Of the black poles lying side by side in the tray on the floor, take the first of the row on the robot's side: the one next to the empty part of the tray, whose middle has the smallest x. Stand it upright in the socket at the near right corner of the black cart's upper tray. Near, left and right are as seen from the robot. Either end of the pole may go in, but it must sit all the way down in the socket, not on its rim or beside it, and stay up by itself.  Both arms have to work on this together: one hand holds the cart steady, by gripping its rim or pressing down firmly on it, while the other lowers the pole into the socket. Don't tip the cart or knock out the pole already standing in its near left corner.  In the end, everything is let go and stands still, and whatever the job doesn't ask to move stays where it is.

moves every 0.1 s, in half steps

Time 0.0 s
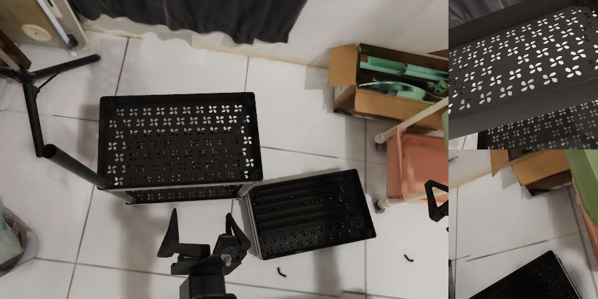C573 R619648274493563578589539476099e618661171 L503649263493537593595531495099e490655146

R487488501500498500495 L502496501497506501495
R477472503503498499495 L501492503496512500495
R459466509502490494494e529496530 L500486506492520503494
R444458515503482493494e542494544 L497480512491524505494
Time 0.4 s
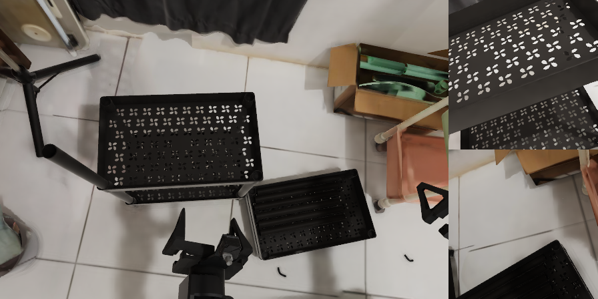C573 R615649273492566575589539476093e618661172 L506651262503542591595528484094e486654146

R448464519503470482494 L496474520495522507494
R455480520501468483494 L501480518493522506494
R455500518499468482494 L506486516491524505494
R460516518497468481494e562486537 L501492518491524505494
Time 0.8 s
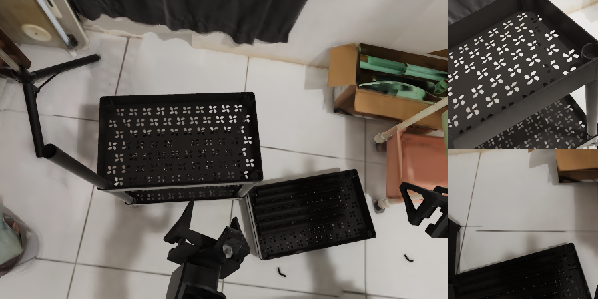C573 R604645275483567572596527497082e626659179 L508646264518547587589529466083e477650152

R462530512493466482494e568484533 L503496519490524504494
R472534510494466478494 L503498519489524506494
R473534508494466482494 L505498519489524506494
R474538506494466482494 L504498521490524504494
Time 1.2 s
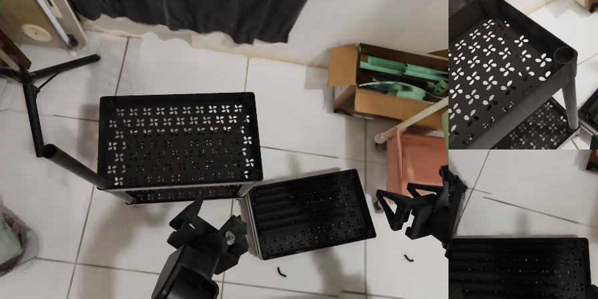C573 R596653275474574562596517521073e636657183 L511646266534553578581527447075e469644159

R486542507495468481494 L504502521490524504494
R486544503495468481494 L500504520489524506494
R489544500495468481494e555476530 L500502520489524506494
R489544500494468482494e555472534 L498502521489522506494
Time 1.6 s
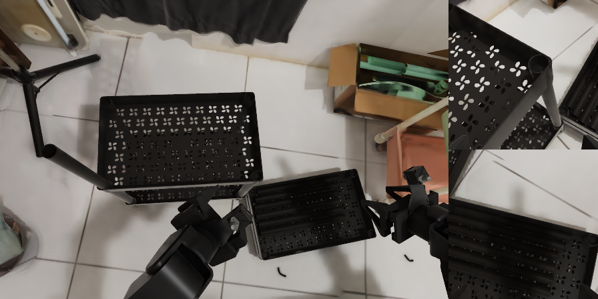C573 R591662273469580551590507543063e645654186 L515646268547559566568523430065e463638168

R497544501496468479494 L500502522488522503494
R496546500494468482494 L500504522488522503494
R494548498494466482494 L497506523489522506494
R502548501493468480494 L496506524489522506494
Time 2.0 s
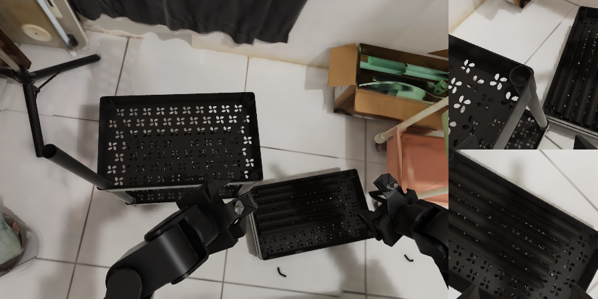C573 R589672271468586539576498565054e652650191 L518646270558563551553518417056e460632178

R506546500493470482494 L494506524487522505494
R504546500494468482494e531466544 L494506524487522505494
R507548499494468482494e531464546 L492506525488520503494
R513550499494468478494 L492508525488520503494
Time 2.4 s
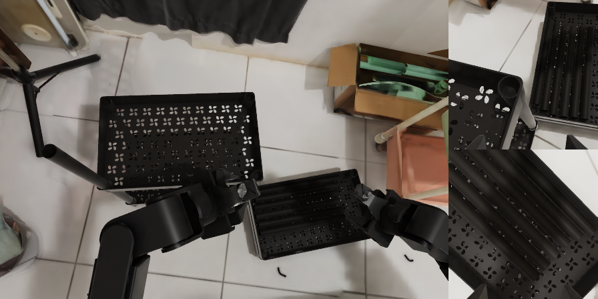C573 R589683268472592526555493583043e657644199 L520647273566568532534512407045e460625190

R511548500494470482494 L494510526487522505494
R509548499494468482494 L497508527488522503494
R516550503493468480494 L502506527488522503494
R519550506495470481494 L500506522487522501494
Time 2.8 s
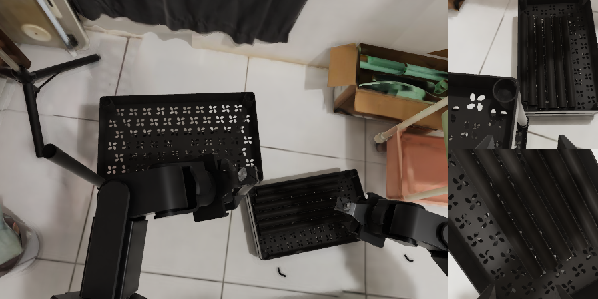C573 R589693265477596515531493595033e657640206 L521648275569571514515505401036e462617202

R520548509495470481495 L493506521488518503494
R520546504495472481500 L494504519490510502494e511456546
R515528511497484488500 L494502515495504502500
R509522510496484490500 L490504509
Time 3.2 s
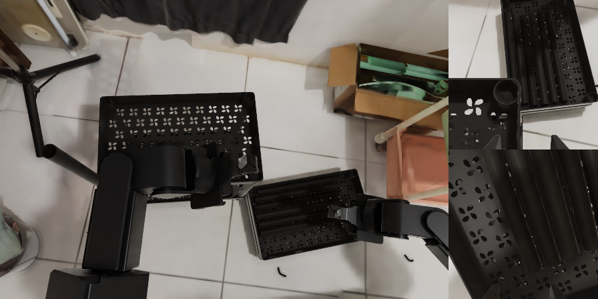C573 R593701264486599508515494599029e656637212 L521649277569572505506500400029e464611209

R502520510498480490500 L493502506
R498518510498482490500 L498500506
R494508508500488496500 L498498504e492478508
R493506510500486494500 L498498504e491474507
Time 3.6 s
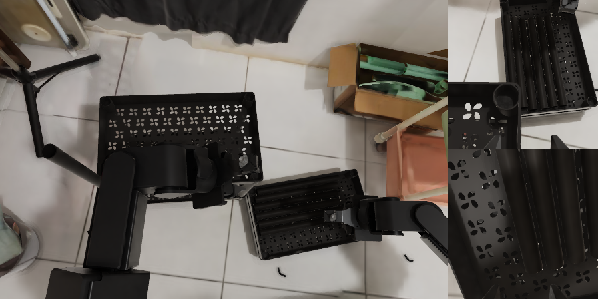C573 R594706264492600503501497600029e653634217 L522650277570571504507499400029e464610210

R496506509499482491500 L488496503501502507500
R495506513497482492500 L483492508
R493504512498486495500 L491492507
R497506512499486493500 L491494505
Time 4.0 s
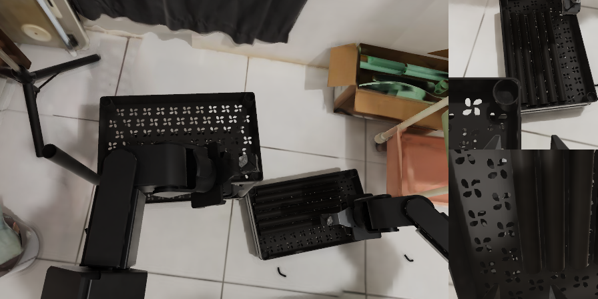C573 R595708264497600500489500599029e650632221 L521650277569572504506499400029e463608210

R496506509498480490500 L491494505e490476504
R493500510500488494500 L491494505e488476503
R489494515 L483496504
R492494509 L489492506
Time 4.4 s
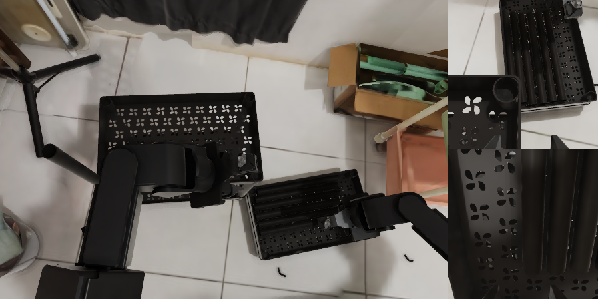C573 R595710264501600499483502598029e648631223 L521650277569572503506498400029e462606211

R494494508 L494494504
R494494508 L494494504
R494494508 L494494504
R494494508 L494494504
R494494508 L494494504
R494494508 L494492504
R495494507 L494492504
R494496504 L494492504
